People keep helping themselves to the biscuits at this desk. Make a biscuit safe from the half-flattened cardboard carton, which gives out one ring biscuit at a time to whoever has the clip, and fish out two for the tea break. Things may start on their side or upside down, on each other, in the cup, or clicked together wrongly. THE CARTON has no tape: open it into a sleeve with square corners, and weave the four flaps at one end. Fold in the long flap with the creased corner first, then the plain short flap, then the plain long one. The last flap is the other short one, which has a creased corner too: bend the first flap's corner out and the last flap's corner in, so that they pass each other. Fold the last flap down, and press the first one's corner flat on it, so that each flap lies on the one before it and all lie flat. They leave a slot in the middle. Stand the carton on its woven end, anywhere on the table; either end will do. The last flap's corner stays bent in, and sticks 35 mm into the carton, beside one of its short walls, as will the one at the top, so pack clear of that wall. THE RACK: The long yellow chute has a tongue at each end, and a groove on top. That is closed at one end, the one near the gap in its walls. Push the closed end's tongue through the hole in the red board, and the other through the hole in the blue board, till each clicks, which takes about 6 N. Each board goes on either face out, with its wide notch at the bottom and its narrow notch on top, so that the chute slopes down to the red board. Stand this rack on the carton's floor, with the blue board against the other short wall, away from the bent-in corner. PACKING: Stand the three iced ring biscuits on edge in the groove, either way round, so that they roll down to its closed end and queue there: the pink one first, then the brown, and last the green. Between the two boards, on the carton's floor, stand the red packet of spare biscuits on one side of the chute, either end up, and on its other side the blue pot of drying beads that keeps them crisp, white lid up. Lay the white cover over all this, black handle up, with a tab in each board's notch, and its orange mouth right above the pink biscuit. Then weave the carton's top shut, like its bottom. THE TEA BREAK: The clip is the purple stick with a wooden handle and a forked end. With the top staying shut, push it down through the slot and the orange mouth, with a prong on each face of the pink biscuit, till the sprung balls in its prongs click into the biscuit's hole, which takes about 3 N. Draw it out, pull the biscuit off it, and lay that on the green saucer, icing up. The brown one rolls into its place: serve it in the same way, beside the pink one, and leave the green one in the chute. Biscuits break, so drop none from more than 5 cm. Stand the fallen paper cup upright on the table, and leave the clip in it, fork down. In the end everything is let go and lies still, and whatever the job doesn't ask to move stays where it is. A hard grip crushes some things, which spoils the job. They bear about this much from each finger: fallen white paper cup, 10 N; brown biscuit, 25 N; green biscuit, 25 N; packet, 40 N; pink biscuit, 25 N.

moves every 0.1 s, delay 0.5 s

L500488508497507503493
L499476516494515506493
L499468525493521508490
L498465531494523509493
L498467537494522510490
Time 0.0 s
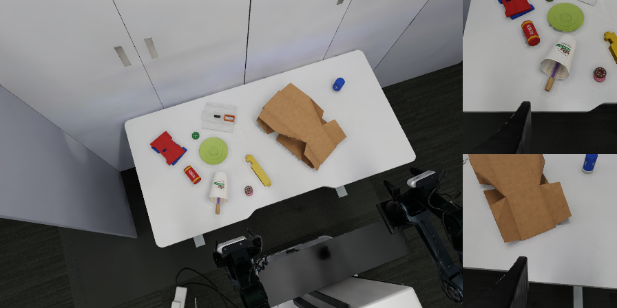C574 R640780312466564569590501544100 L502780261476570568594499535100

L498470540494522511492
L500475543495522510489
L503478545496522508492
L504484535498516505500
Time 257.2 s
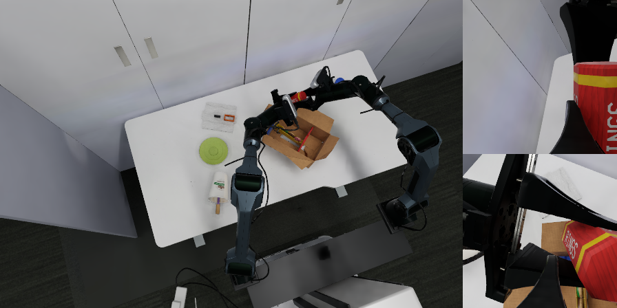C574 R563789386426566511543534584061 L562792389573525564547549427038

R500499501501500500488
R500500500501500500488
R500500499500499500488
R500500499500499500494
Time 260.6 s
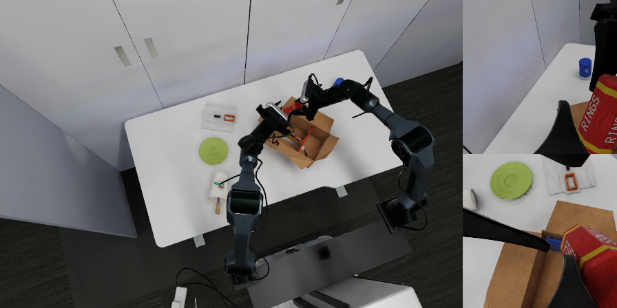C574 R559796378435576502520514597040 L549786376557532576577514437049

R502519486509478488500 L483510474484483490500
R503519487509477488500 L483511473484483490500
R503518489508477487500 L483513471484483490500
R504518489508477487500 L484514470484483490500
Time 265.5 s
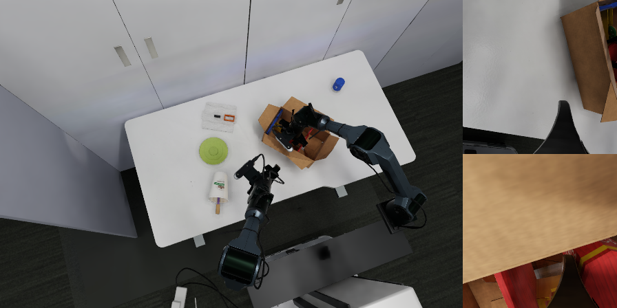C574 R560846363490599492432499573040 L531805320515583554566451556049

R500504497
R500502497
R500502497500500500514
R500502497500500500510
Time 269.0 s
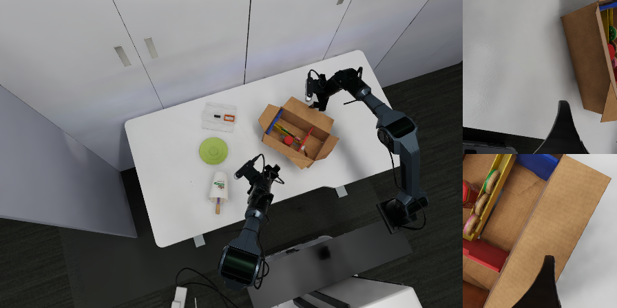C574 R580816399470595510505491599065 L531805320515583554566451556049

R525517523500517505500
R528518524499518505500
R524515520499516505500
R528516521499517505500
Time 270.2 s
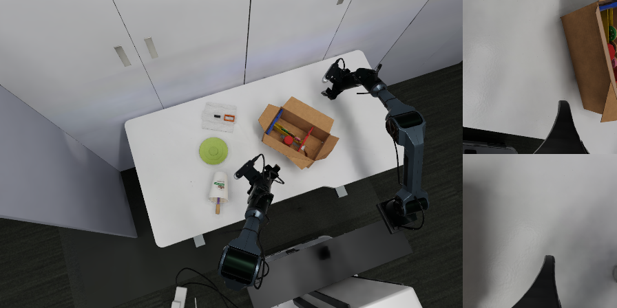C574 R602829419466590527554495584065 L531805320515583554566451556049

R523512510500511503500
R520510508500510502500
R518510506500509502500
R518510506500509502500
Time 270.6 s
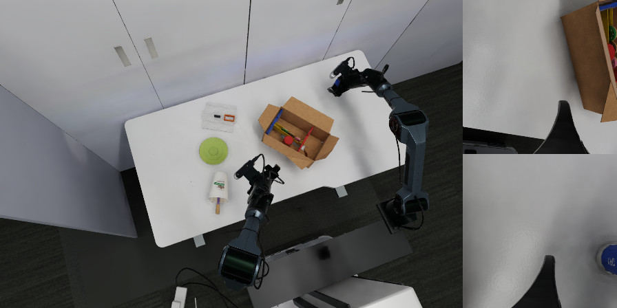C574 R611833424468589534568496573065 L531805320515583554566451556049

R518510506500508502500
R516509505499507502500
R514508504500506502500
R513507504500506502500
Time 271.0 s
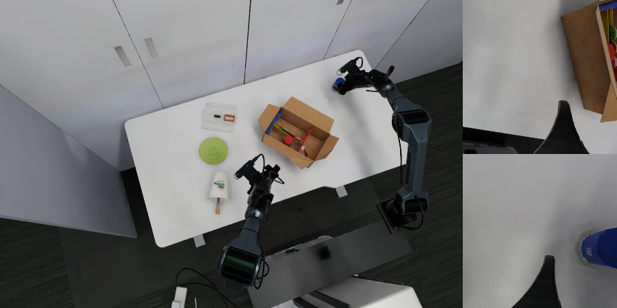C574 R619835428471587539577498564065 L531805320515583554566451556049

R513507505500506501500
R514507504500506501500
R511507503499505501500
R509506502500503500500
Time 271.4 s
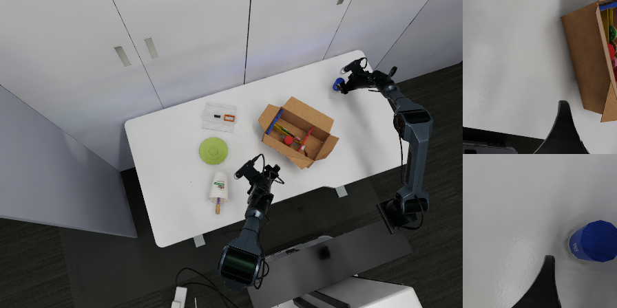C574 R623837429472587541581499559065 L531805320515583554566451556049

R506505502
R505505502
R505505501
R505504501
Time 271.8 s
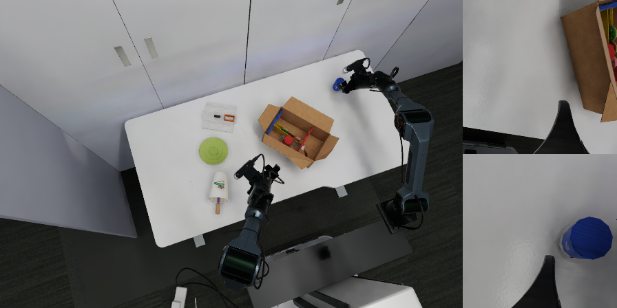C574 R625838430473586542583499555065 L531805320515583554566451556049

R505503501
R503502501
R502501501
hold
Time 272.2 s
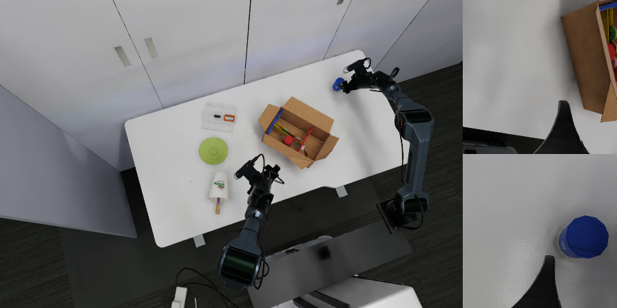C574 R625838430473586543584499554065 L531805320515583554566451556049

hold
hold
hold
R495509507500498500500
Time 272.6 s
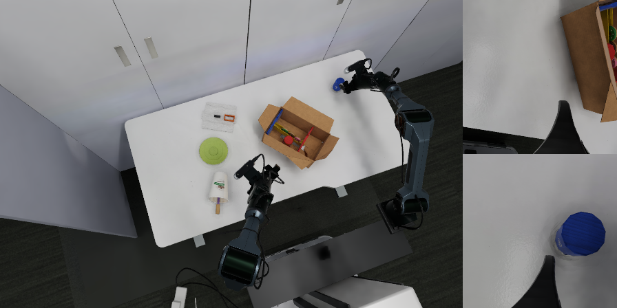C574 R627839430474587543585499553065 L531805320515583554566451556049

R491517511500496500500
R490520511499495500500
R489520506498495500500
R488516504498495500500
R490510502499496500500
R491508501499497500500
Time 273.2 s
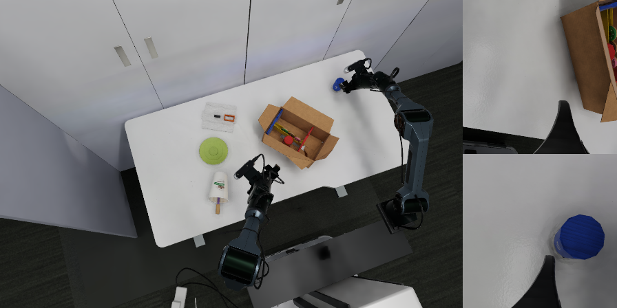C574 R626841433473586544585499553065 L531805320515583554566451556049

R491508500499497499500
R491508501499497499500
R491509500498497499500
R492508500498497500500
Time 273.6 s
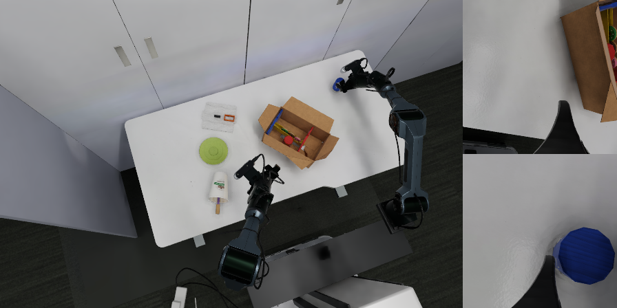C574 R625847435472586543584500555065 L531805320515583554566451556049

R492508499
R492507498
R493505497
R494502497
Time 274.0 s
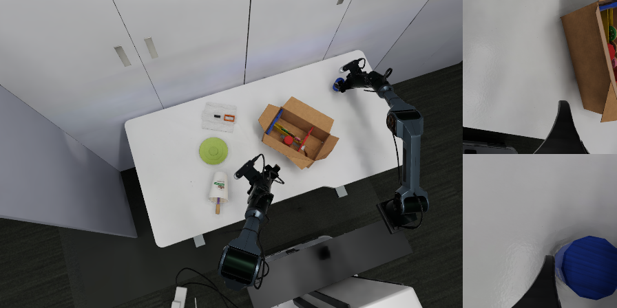C574 R624850437472586543583500555065 L531805320515583554566451556049

R494500497499498499460
R495500497499498499460
R495500496499498499460
R496501497499498499460
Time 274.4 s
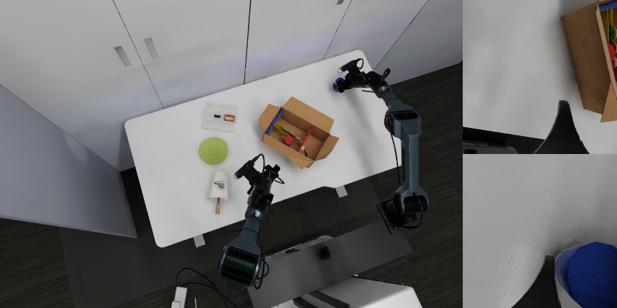C574 R623852438471586542583501556065 L531805320515583554566451556049

R496501497499499499460
R497500497499499500460
R497500498
R498500498
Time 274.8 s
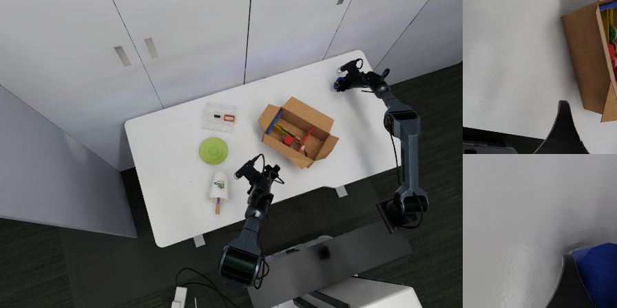C574 R623852438471586542583501556041 L531805320515583554566451556049

hold
hold
R499485499 L494496508497493498500
R498470498 L489493517495486495500
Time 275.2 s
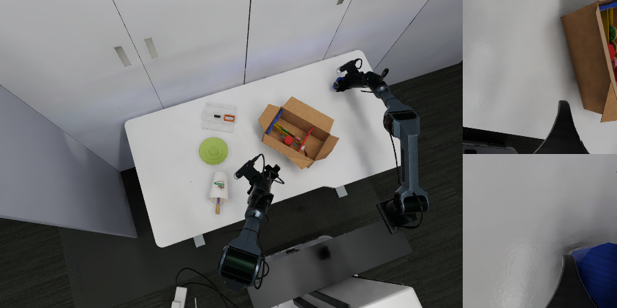C574 R622852438472586542583500556041 L531805320515583554566451556049

R499471500 L491493516496487495500
R489468502500503505490 L491493515495486493512
R480470499498505508490 L491494515494485492512
R476473495497505509490 L493493515495486492507
R470471493496505512490 L493492515495487492500
R467470493495506513490 L494492515495487491500
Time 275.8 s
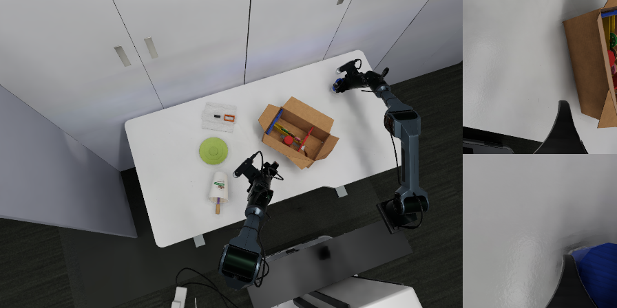C574 R621849435470587539582502558041 L529804322513584553562451562049

R466470492494506514490 L494492516494487491500
R466470490494506514490 L495491516494487490500
R466468490494506514490 L496490515495488490500
R466468490494506514490 L497490515495488489500
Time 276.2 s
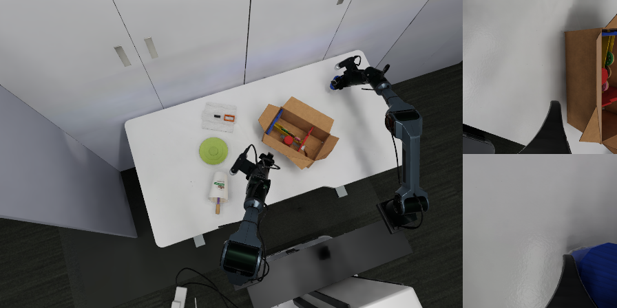C574 R615841433466587536583509555041 L527802327511585551548451572061

R467468488494505513490 L498489516495488488500
R467469487493505513490 L499488516495489487500
R468468486493504513490 L499487516495489487500
R468468485492504513490 L500486516495490487500
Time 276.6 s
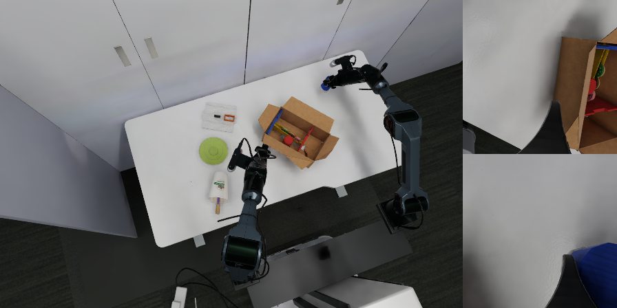C574 R602833428455584530583527549041 L525799332513587547531451582061

R469467484492504513490 L501485516496491486500
R470467484492503513490 L501484516496491486500
R470468483492503513490 L502482517496492485500
R469468482491503512490 L502480518497493484500
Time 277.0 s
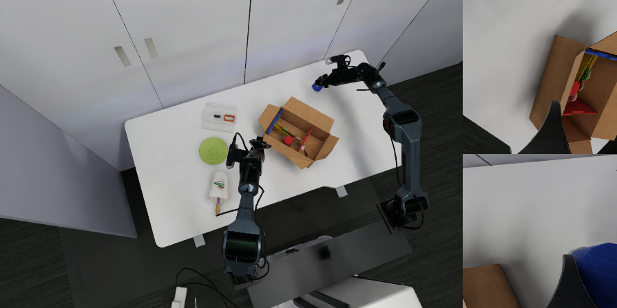C574 R591825423446580525581541542041 L524795337518588545514453587061

R471469482491502512490 L503480517497493484500
R469472480490502513490 L503477518498494483500
R468474479490502513490 L503474519499495482500
R472478481491502512490 L503474518499496484500
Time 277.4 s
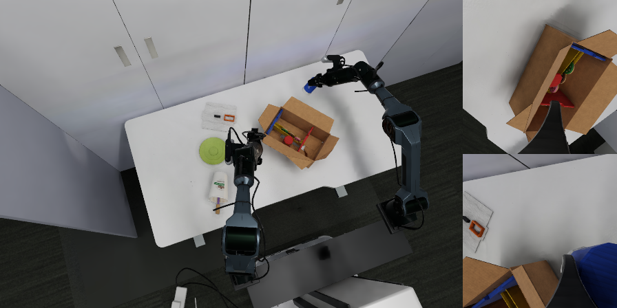C574 R582817418438576520577553536041 L524791342525587543500455589061

R470481479490501513490 L503470518500497483500
R468482478489501514490 L502467519501497481500
R473485482490502513490 L502470516501497483500
R472484481489502513490 L501466515502499483505
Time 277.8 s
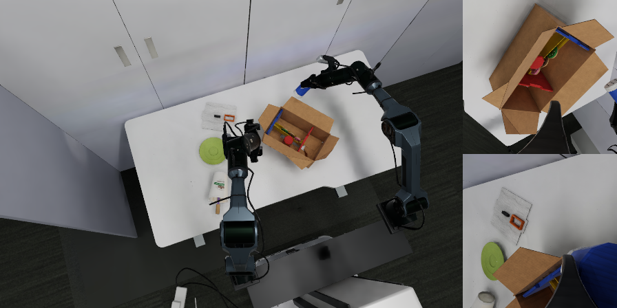C574 R571809409429569511569567526041 L525784348538582543484460590061

R471482479488502514490 L500461516503500481505
R475483483490502512490 L501465513503500483500
R474481481489502513490 L501471512504502482500
R472479479487502514490 L501476512504503481500
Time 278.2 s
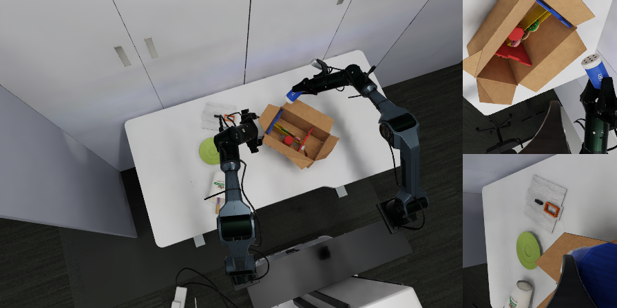C574 R562806402422562504562576518041 L525776354548575546474463589061

R478481484490502512490 L502482510503503484500
R477479481488502513490 L502500512503501483500
R475478479486502514490 L502516514504500481500
R481481486490502511490 L501516511503500485500
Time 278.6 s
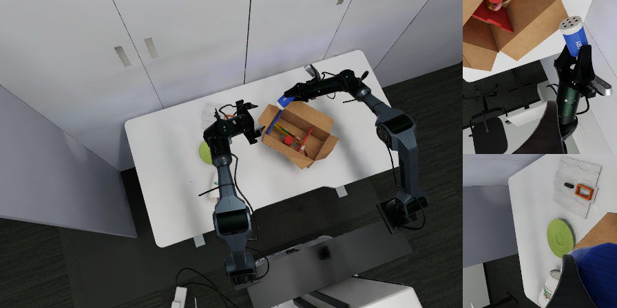C574 R553803394415553497553585507041 L524766359560564548466466588065

R483481487491502510490 L499523510502497487500
R484481488490502510490 L496527509502495488500
R485481488489503511490 L496531509502493488500
R488482491492502509490 L495525509502494491500
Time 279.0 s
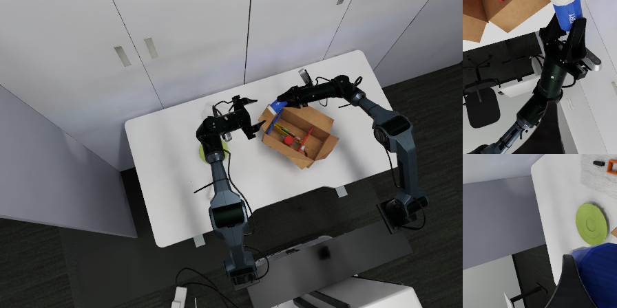C574 R545800387410542492542590494041 L525764362571551549461470587065

R493486496496501506490 L494520507502494494500
R498488501499501504490 L493516506502494495500
R500490503500501503490 L492515506501493495500
R500490504 L492514505501494496500
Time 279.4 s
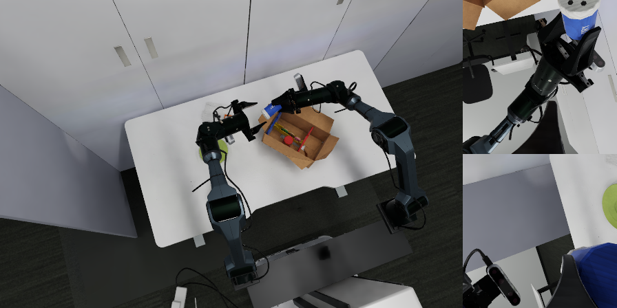C574 R538796381406531489533592480041 L526775364577538550455477586065

R501491504 L493511505501495496500
R501491503 L493508504501495497500
R501492503 L494507504501496497500
R500494503 L494506504501496497500
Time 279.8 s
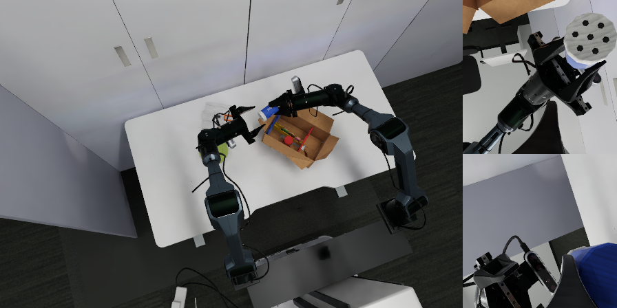C574 R536795379405528488530593477041 L525782365577535554450480584065

R500497502 L494506504500496497500
R500499502 L494507504500496497500
R500499501 L495504504501496498500
L495501503501497499500
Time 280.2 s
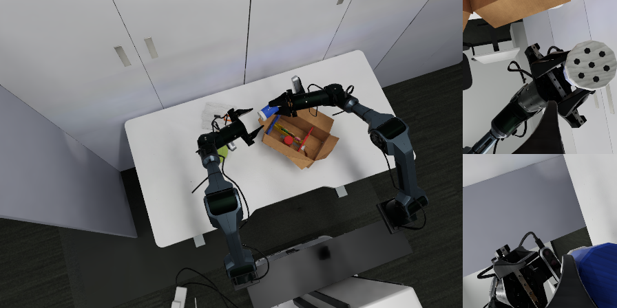C574 R536794379404526489528593476041 L524787366576532557446482582065

L495499503
L496498503
L496497503
L496497503
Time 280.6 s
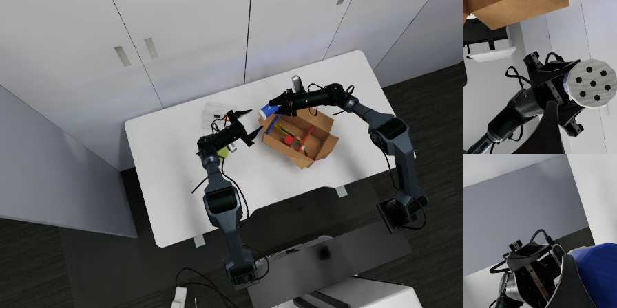C574 R536793379404526489528593477041 L523789366575531558444483581065

L497498502
L498498502
hold
hold
hold
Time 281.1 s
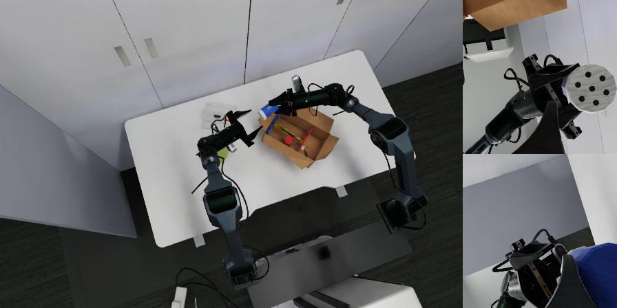C574 R536793379404526489528593477041 L523790366574531559443483580065

L508504505
L514507508501501500500
L517508510
L517505509
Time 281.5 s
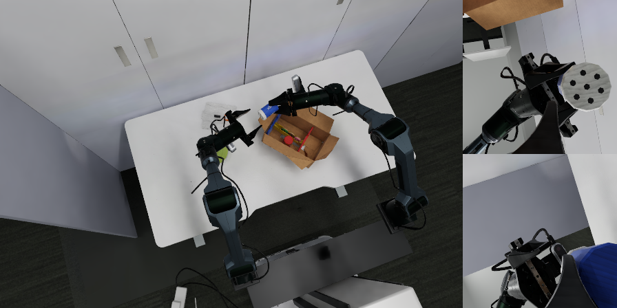C574 R536793379404526489528593477041 L522789367574530560442483580065

L515503509
L512501508
L511501508
L508500505
L508500505
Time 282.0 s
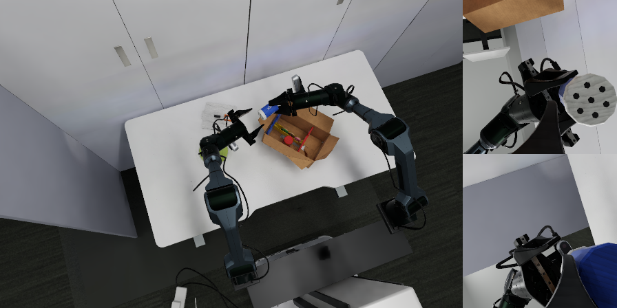C574 R536793379404526489528593477041 L525792369574530560442483579065

L509500505
L510500506
L509500505
L507499503
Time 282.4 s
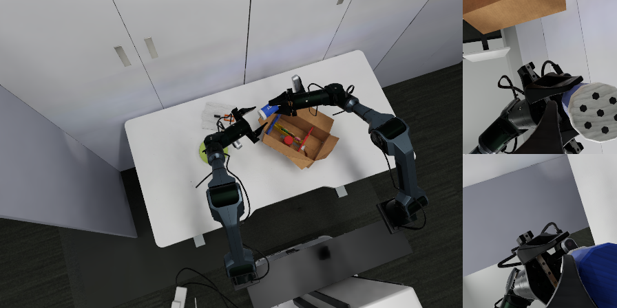C574 R536793379404526489528593477041 L528793371574530560442483579065

L505498502
L503498502501501499460
L503498501501501499460
L503498501501501499460
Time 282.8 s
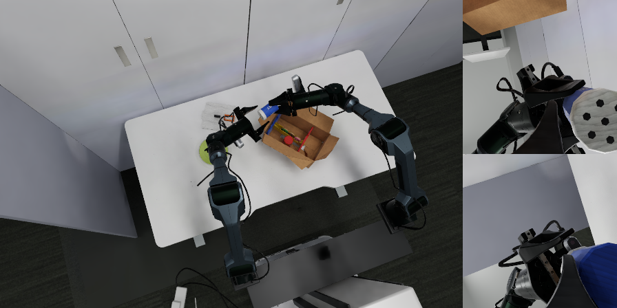C574 R536793379404526489528593477041 L530794372574530561442483579065

L504498500500501500460
L503498500500501500460
L503498500500501499460
L503498499
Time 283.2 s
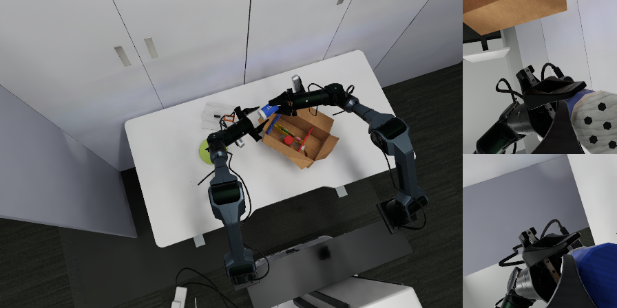C574 R536793379404526489528593477041 L530794373574530561442483579048

L502499499
L502499499
L502499499
L502499499
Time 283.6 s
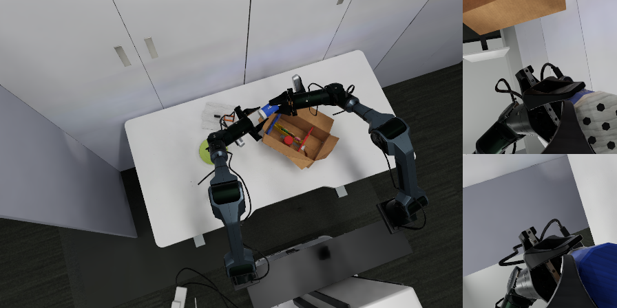C574 R536793379404526489527593477041 L530794373574530561442482579044

L502499499
L502499499
L502499499
L502499499
L502499499
L502499499
L501499499
L501499499
R500500500499500500514
R500500500500500500514
R500500500500500500512
L496501501
L493503503500498502490
L493503503500498502490
L493502502
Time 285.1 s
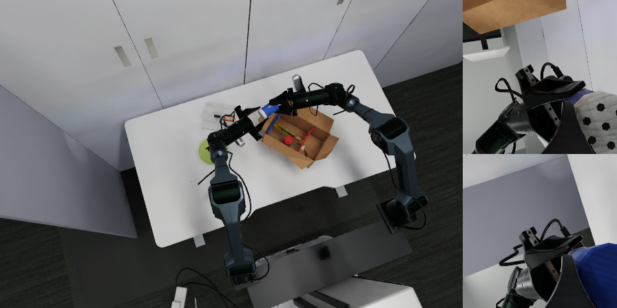C574 R536793380404525489527593476053 L532793373575529559443483580044

L494502502
R515499503501500499500 L496502502
R530496506501501499500 L498501501
R530497505
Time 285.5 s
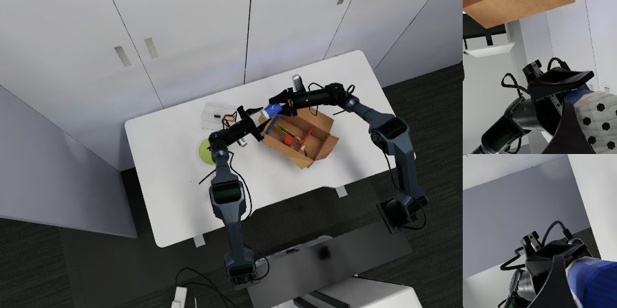C574 R536793380404525489527593476054 L533793373576528559444483581044

R535505508505502494500
R537513509509502489500
R530514506509501490500
R532517510510503488500 L507503499503504505490
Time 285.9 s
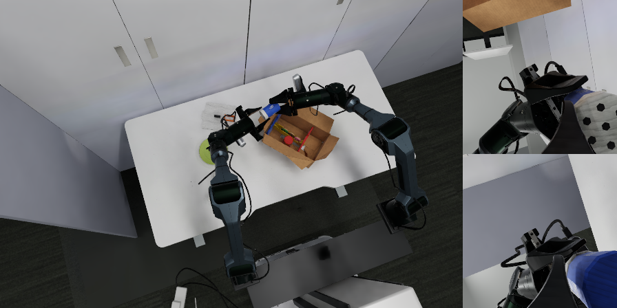C574 R539791380404525490527593477054 L531794373575529560443483580044

R536520511512503486500 L514506498506509510490
R532519510511503487500 L515506498506509510490
R535519511511503486500 L518509497506511511490
R539520510512503485500 L518511497507512512490
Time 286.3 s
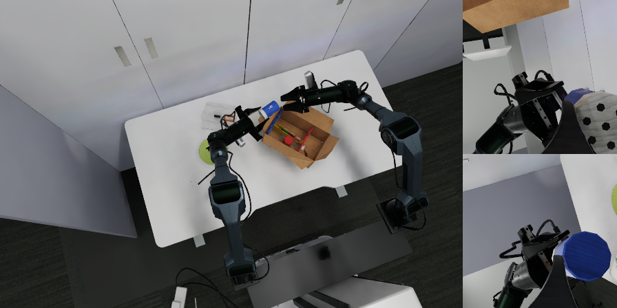C574 R550791383405531493532593483054 L531794373574530560442483580044

R535518508510503487500 L516510497506511511490
R538518509511502486500 L516510497507511511490
R541518508512502485500 L516511497508512512490
R538517507511501486500 L514510497507511510490
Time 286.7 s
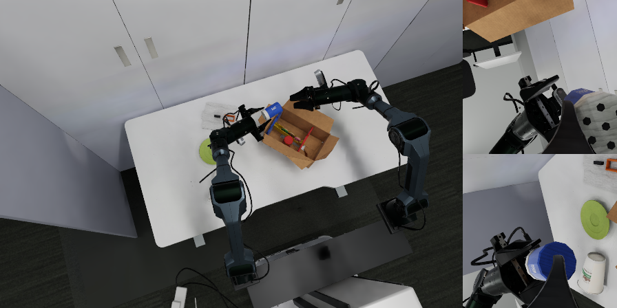C574 R559795386410543500543590494054 L535795373576534555452473583044

R540517506511501485500 L514510497507511511490
R543517506511501484500 L515511497508512511490
R540515505510501485500 L514510498507511511490
R542514504510501485500 L514510498508511511490
